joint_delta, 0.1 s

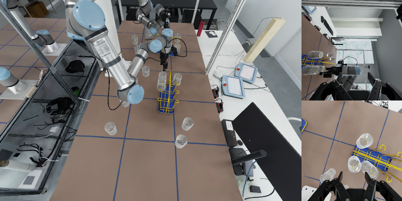R joints 48 -56 113 -113 121 36, 478 -230 240, 0 0 -100, 27 -96 0, 80. L joints -46 -126 -95 -185 -104 -122, 512 26 497, 30 -96 0, 0 0 100, 88. Camera 403 -1122 1004, -2 57 -82, 100 5 1

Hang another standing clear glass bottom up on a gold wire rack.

R386473508572434678499
